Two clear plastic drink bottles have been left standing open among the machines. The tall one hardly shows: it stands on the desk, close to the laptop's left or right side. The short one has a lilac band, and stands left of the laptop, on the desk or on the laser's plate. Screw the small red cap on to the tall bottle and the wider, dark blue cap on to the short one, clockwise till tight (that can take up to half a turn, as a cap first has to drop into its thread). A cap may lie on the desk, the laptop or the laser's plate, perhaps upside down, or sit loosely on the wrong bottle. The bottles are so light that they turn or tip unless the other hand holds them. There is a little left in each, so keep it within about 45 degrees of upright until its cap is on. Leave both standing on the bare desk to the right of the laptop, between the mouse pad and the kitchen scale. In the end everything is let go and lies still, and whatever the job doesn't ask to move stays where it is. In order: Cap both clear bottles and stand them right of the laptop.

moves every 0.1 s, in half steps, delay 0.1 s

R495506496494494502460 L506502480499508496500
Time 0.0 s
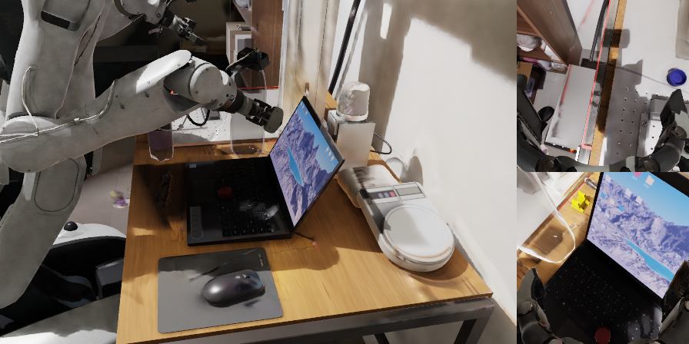C533 R505610479556557560574499432121e399600423 L455605615577556531535504406121e342602562

R489514490488490503460 L511502459497514492500
R482526480476480506460 L521506419496526486500
R475536473467472507463 L529506390495536477500
R473542465459466507475 L531512372492542477500
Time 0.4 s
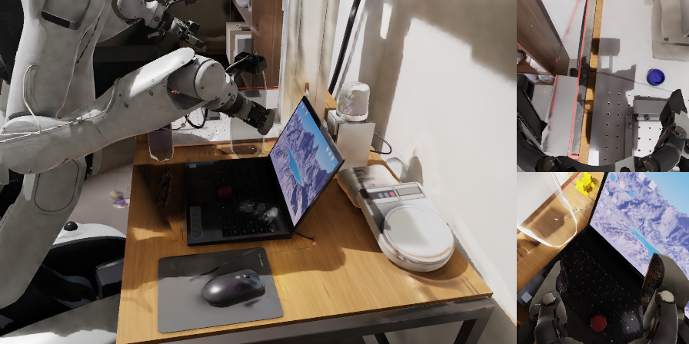C533 R501614477545568558582493444065e403597416 L459604601587546515518499402121e338602560

R469546463457464511488e559444407 L530516370493542478500
R469546463456462512500e568430403 L532516369495542477500
R467548460452460510500 L531516368492544477500
R466548463454460511500 L530516370493544478500
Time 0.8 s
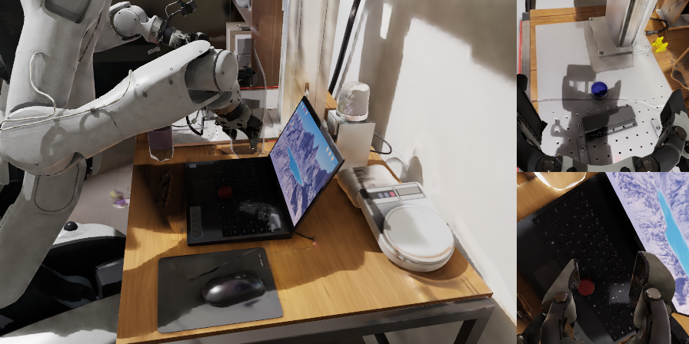C533 R493625469523588541596487474053e417584400 L467606570594527480481494402121e335601559

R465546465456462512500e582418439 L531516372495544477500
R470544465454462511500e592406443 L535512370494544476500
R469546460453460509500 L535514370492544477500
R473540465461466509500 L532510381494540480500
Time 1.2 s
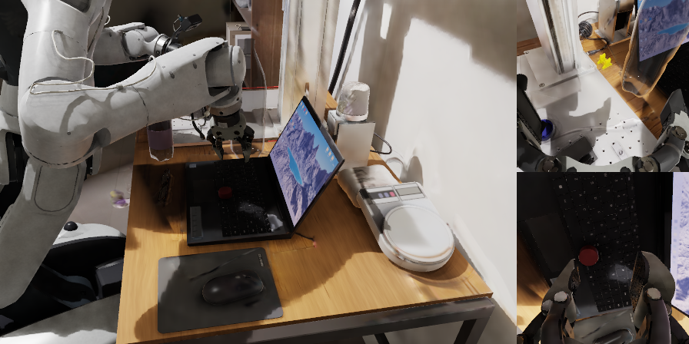C533 R487633463509598519600490501053e430572392 L473608547588511454454495411121e340602561

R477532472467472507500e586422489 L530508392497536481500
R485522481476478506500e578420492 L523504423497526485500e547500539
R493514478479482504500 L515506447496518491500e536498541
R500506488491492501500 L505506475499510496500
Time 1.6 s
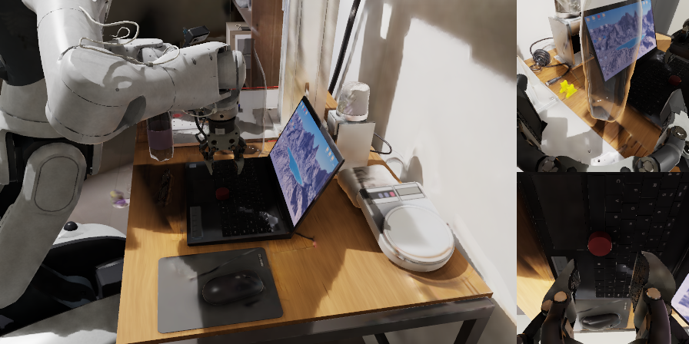C533 R483639458502600502598497518053e442561390 L477608529577499437437499423121e349603566

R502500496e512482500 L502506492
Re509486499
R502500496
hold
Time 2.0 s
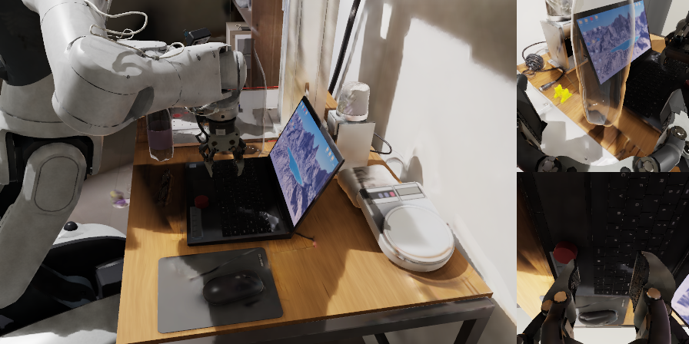C533 R483639458502600501598497519053e444558390 L478609529577499436436499423121e350603568

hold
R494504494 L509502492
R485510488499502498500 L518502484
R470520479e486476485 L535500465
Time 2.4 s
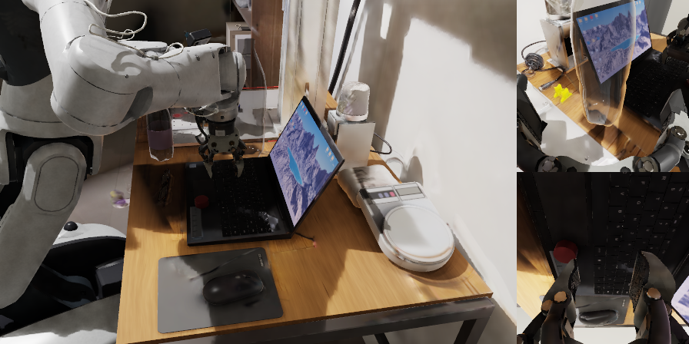C533 R483640457504600500598496518053e443558389 L479609528577500436436500423121e353603567

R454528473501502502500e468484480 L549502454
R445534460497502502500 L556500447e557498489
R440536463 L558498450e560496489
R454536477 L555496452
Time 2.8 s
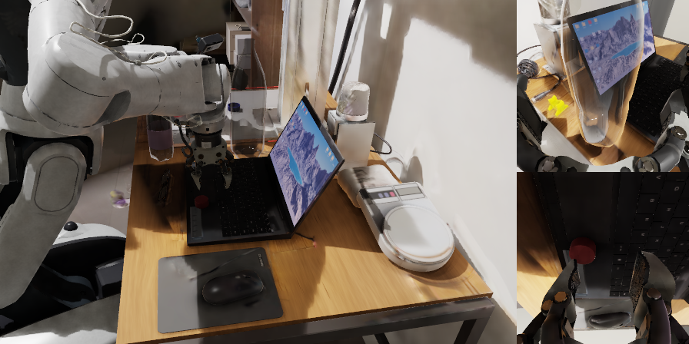C533 R474646450504600500598496517053e436557386 L489610518577500436436499423121e362602564

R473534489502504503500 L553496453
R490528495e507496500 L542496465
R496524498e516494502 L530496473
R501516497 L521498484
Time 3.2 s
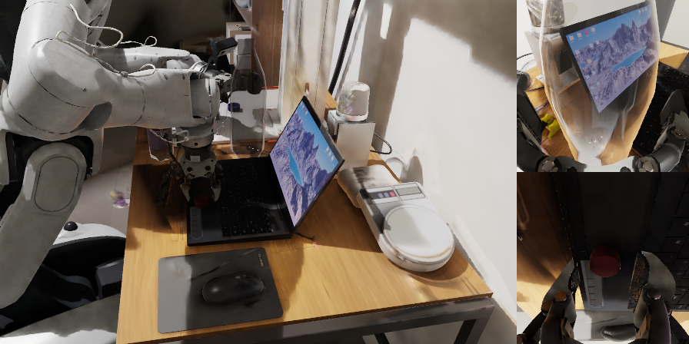C533 R470651449503600501599497515053e432558386 L498610511577500436436500423121e371601561

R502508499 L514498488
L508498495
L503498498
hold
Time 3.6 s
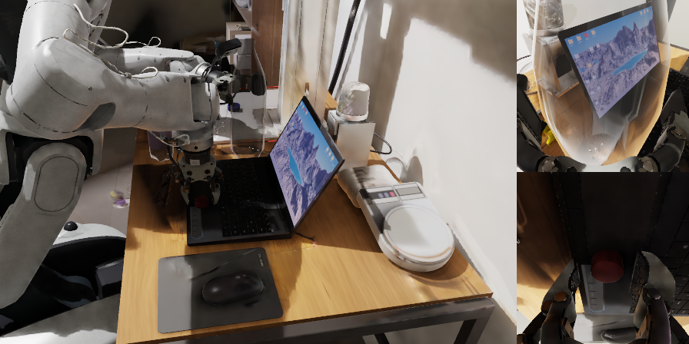C533 R470652449503600501599497515053e433558386 L500610510577500436436500423121e373601560

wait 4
R500500500500500500494 L502498499500498500494
R500500500500500500494 L500500500500498500494
R500500500500500500489 L499500498500500500489
R500500500500500500489 L499500498500500500489
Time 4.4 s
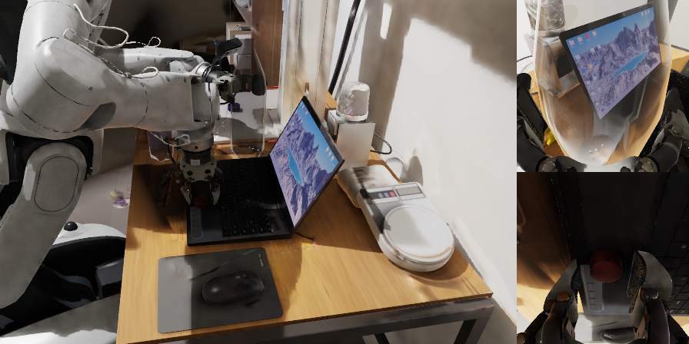C533 R470652449503600501599497515045e433558386 L500610510577500436436499423113e373601560

R500500500500500500489 L499500498500500500489
R500500500500500500489 L500500500500500500489
R500500500500500500489 L500500500500500500494
R500500500500500500489 L500500500500500500494
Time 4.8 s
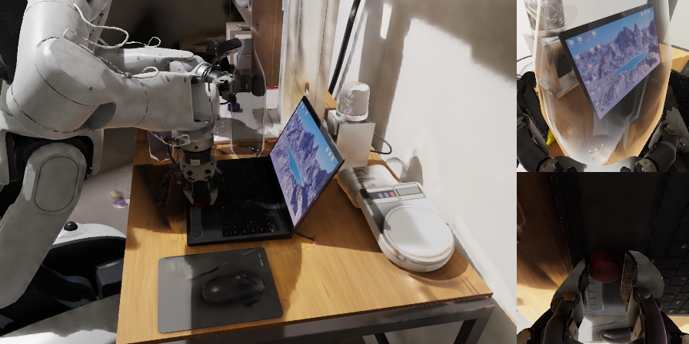C533 R470652449503600501599497515032e433558386 L500610510577500436436500423107e373601560

R500500500500500500489 L500500500500500500494
R500500500500500500494 L500500500500500500504
R500500500500500500494
R500500500500500500494
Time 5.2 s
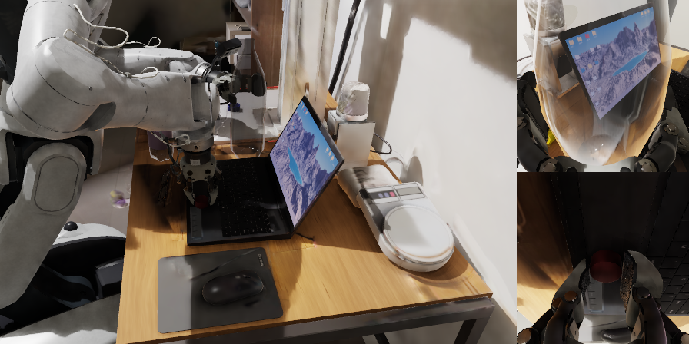C533 R470652449503600501599497515032e433558386 L500610510577500436436500423107e373601560

R500500500500500500504
R500490500
R500482500
R498464501 L500492500
R496450501 L500486500
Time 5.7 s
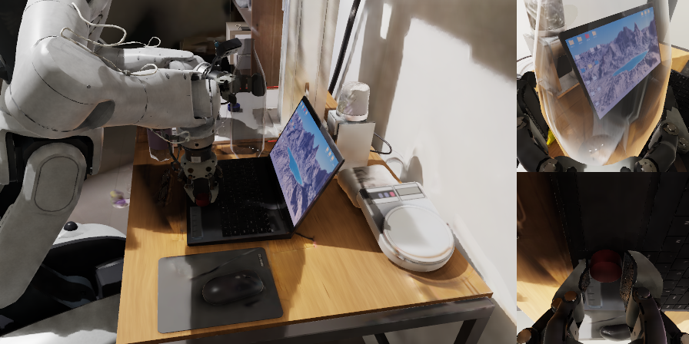C533 R471649449503600500599497515032e432557385 L500610510577500436436500423107e373601560

R503450515505492497500 L500472500
R509454528508486495500 L500462500
R523456557520470490500e511486498 L498456508503498498500
R537458583528456484500e522484500 L497458514508498497500
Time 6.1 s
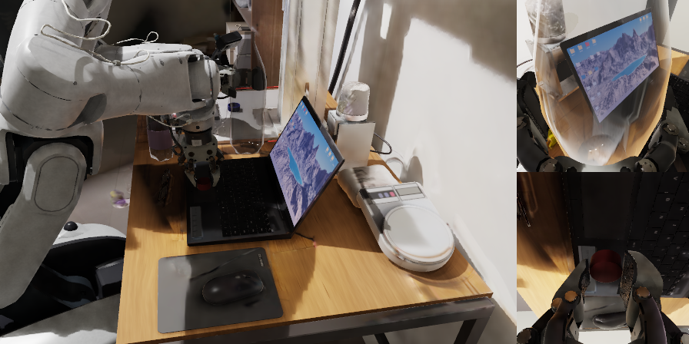C533 R474638457508599512595489530032e431556385 L500602510577501437437502423107e372601560

R541450592530448480500 L494470535517496496500
R541442600531444478500 L489480553526492495500
R540430601529444474500e542476506 L484486570536488493500
R535424597526444474500e553462508 L481486577542488492500
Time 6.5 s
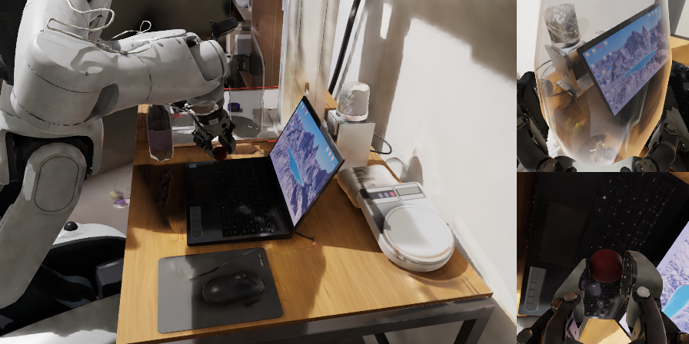C533 R482628475513593535576468556032e436554386 L498599519580509441441517421107e369601564

R527418590522440471500 L483486580543488493500
R521414584519440471500 L485486579541488493500
R520404578517440467500 L486484566536490493500
R519398573515438464500 L488488558530492495500
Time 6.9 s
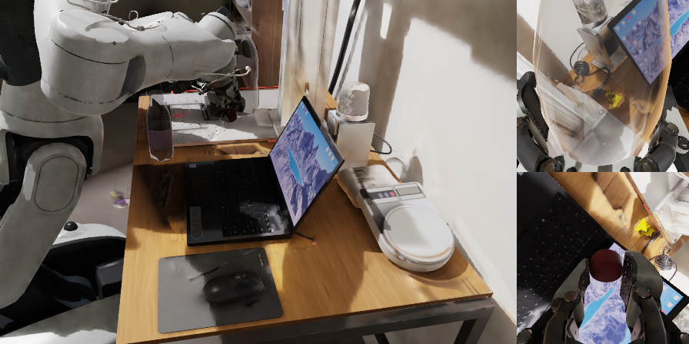C533 R486608495511582557531443576032e446546388 L494597535586522454449544426107e363601573

R515394567511438462500 L492488539521494496500
R512390562508436461500 L494494530515496497500
R506384553503434460500 L497496514508498497500
R505380544498436456500 L500498507
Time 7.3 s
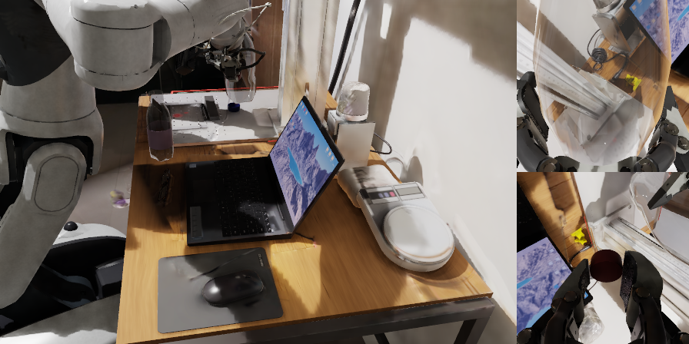C533 R487585507503577564477438575032e455537393 L493596540587525458451551429107e362600576

R502376539494434451500
R500376533490434449500
R499386527488444453500
R498398523489452457500
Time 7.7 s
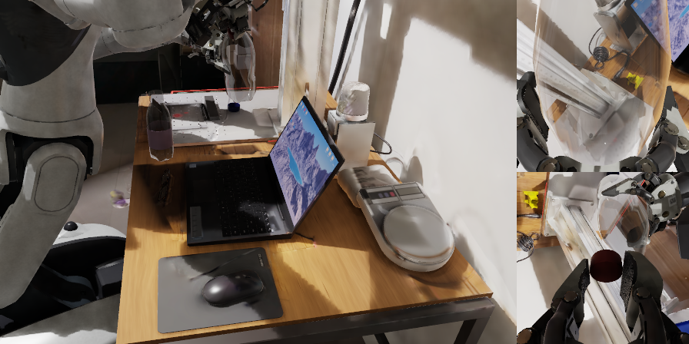C533 R487563512501580559429459557032e462525399 L493596540587525458452551429107e362600576

R498426516491466468500
R500448512495478477500
R499474506498488489500
R501490502
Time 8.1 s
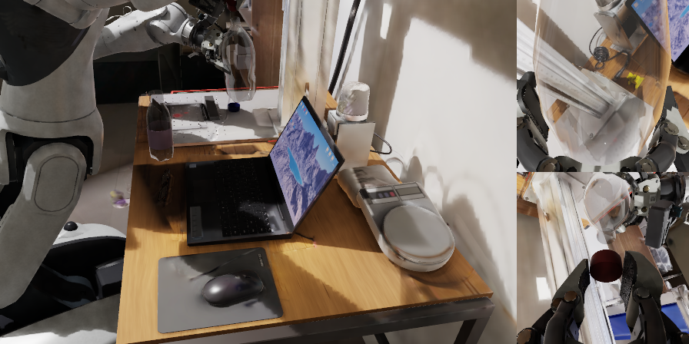C533 R486554514504582557417471548032e464518403 L493596540587525458452552429107e362600577

hold
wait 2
R501514509 L500500500500500500490
R502526518
R499542524
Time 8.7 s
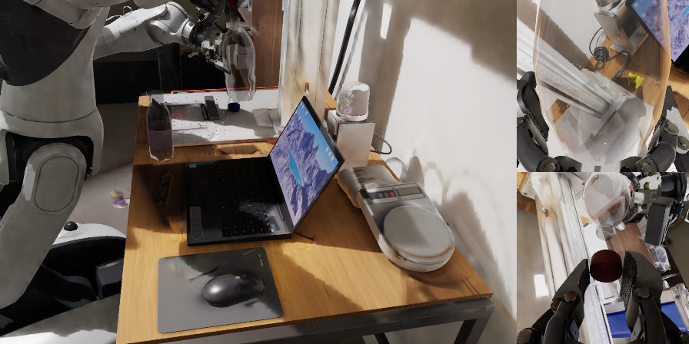C533 R487556516505582558417471548032e465517404 L493596540587525458452552429107e362600577

R498550530
R498546525
R498536518
R497528514
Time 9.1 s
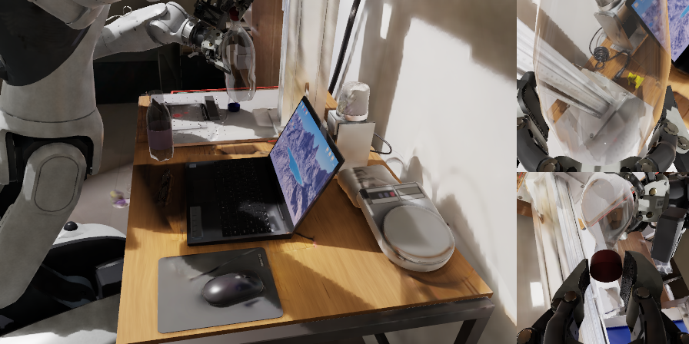C533 R487564521504582557417471548032e467516408 L493596540587525458452552429107e362600577

R499524513
R499522513
R499520513
R500514507
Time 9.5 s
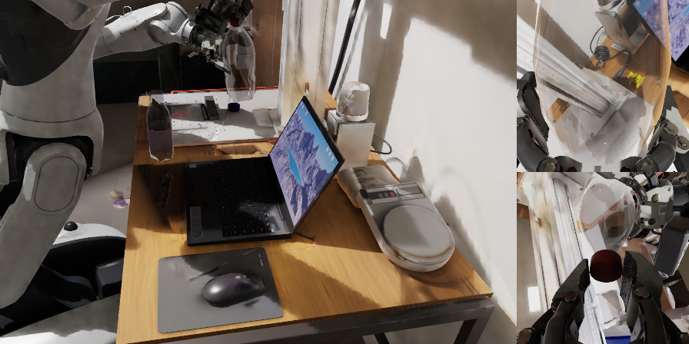C533 R488567524504582557417471548032e469515410 L493596542588525459452552429107e362600577

R498510504 L500496493
R498506501 L499494491
R497506499502526518500 L498492489
R496506501502552537500 L498492489
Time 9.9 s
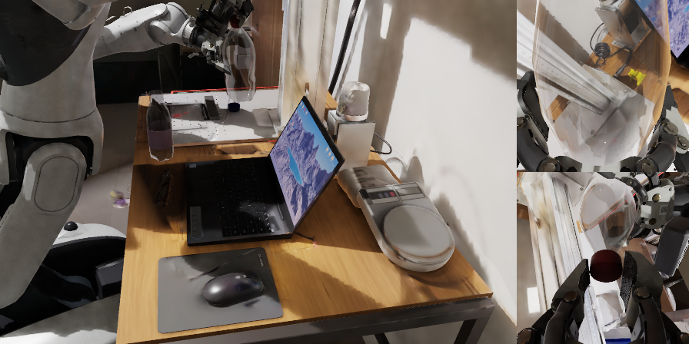C533 R488568524505582557427464558032e469516410 L493597542588526460452552429106e361600577

R496504501503558541500 L498492489
R496504501504558543500 L499492491
R496504501504558543500 L499492491
R497504499504560543500 L499492491
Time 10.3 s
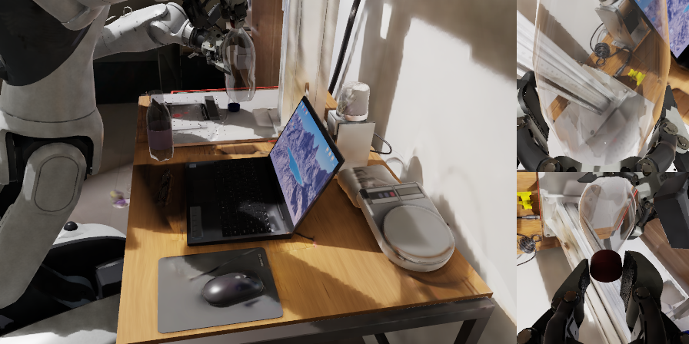C533 R487567524505582557467447578032e470517410 L493597542588526459452552429106e361600577

R496506501503558541500e499496503 L499492491
R496506501503558541500e497482502 L499492491
R497504499501558542500 L500494493
R497504499502562544500 L500494493
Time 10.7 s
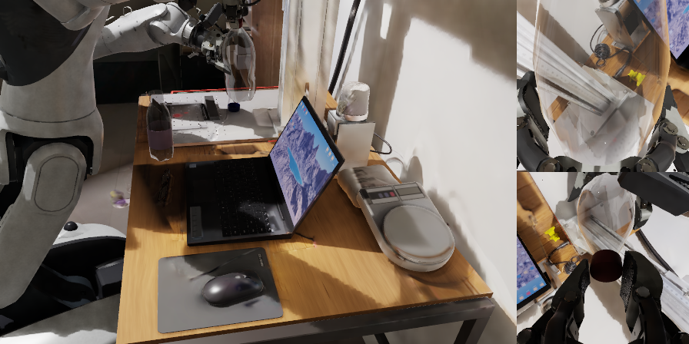C533 R487568524505581558519442580032e470516410 L493596541588525459452552429106e361600577

R500504500502564544500 L499496496
R499504498501562545500e490464507
R499504498501560542500e490466507
R499504498500558540500
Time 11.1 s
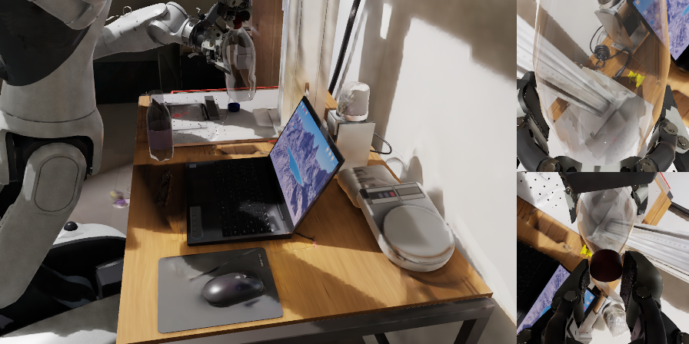C533 R487568525505581558570456557032e468512411 L493596541588525459452552429106e362600577

R497504499501558542500
R499504498501558542500
R499504498503558541500
R497506499503560541500
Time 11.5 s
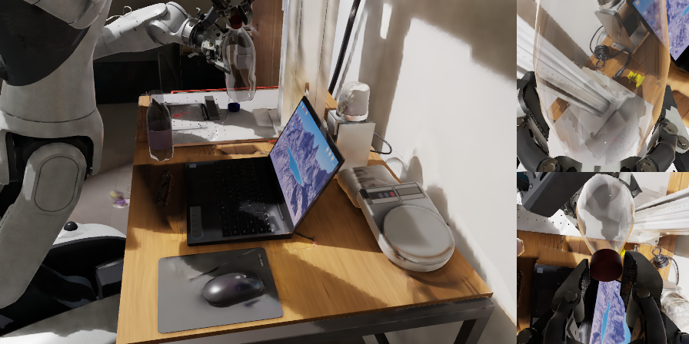C533 R487567525505582558597481518032e468509412 L493596541588525459452552429106e362600577

R497506499502560544500
R497506499502558544500
R497506499504558543500
R497506499502558544500 L501498502500500500460
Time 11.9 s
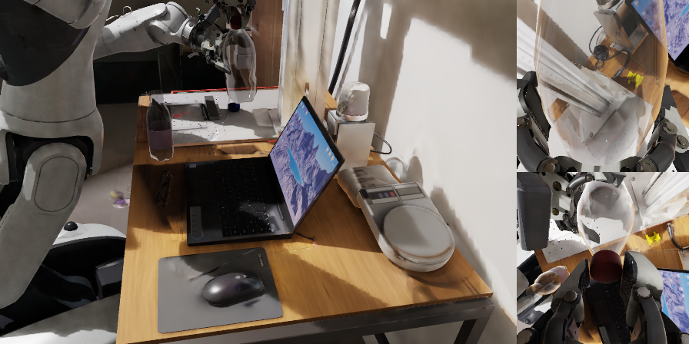C533 R488567525505581558596512474033e468509412 L493596540587525458451552429104e362600577

R496506501502558544500
R497506499502560544500 L502498503
R494508499502558544500 L502498503
R494508499502558544500
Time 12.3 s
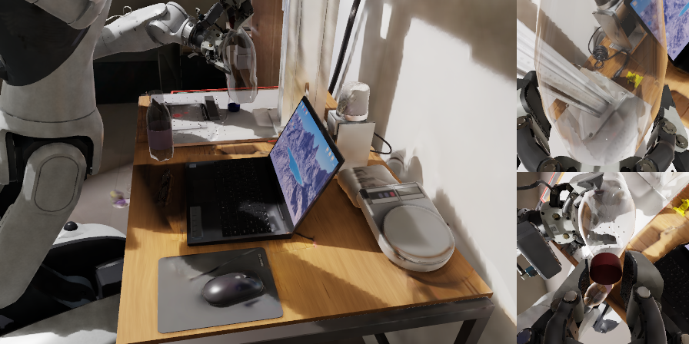C533 R488567525506582558567540437033e468510412 L493596540587525458451552430103e362600577

R495504496502534525500
R493500493500508507500
R493500493
R495496492 L501502504
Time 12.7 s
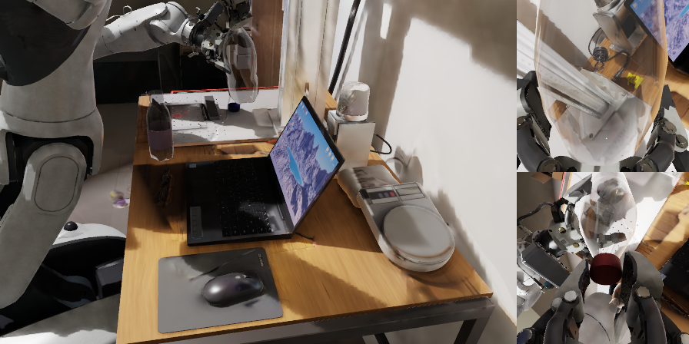C533 R488567525506581558552547429032e468511411 L493595540587525458451552430103e362600577

R495496492 L501504504
R495496492 L500506507
R496500493 L500510507
R495502496 L501512509
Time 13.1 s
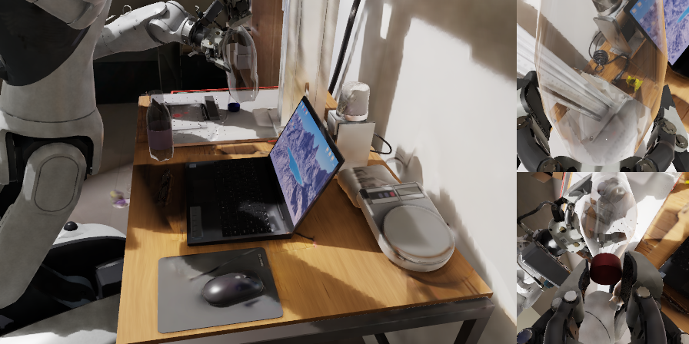C533 R488565524506581558552547429032e468512410 L493594539587523457451552430103e362600577

R495502496 L501512509
R495502496 L501512509
R495504496 L501512509
R495504496 L501512509
R495504496 L501512509
R495504496 L501512509
R495504496 L501512509
R495504496 L501512509
R495504496 L501512509
R495504496 L501512509
R495504496 L501512509
R495502496499498503490 L501512509501498502519
R495502496 L501512509501498502519
R496502498 L499512510502498503516
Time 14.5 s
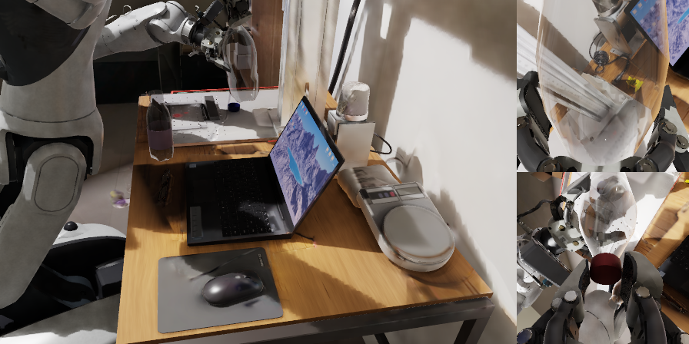C533 R487566523505582557552547429032e468512410 L493595541588524458452552429119e362600577

L496506498
L497502495
L497500495
L498500497
L493498500
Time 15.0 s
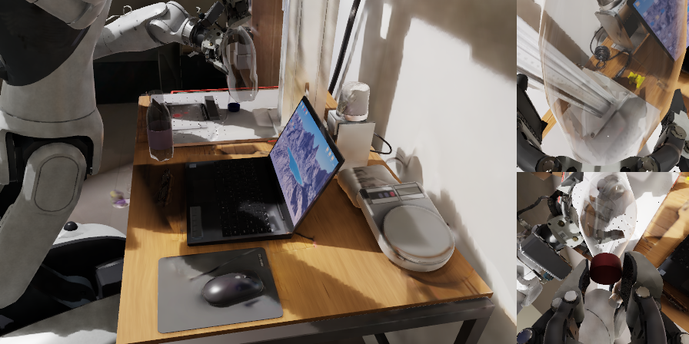C533 R487566523504582557552547429032e468512410 L493595541587525458452552429120e361600577

L486496504
L474494512
L466492517
R506500484494504502490 L456488524
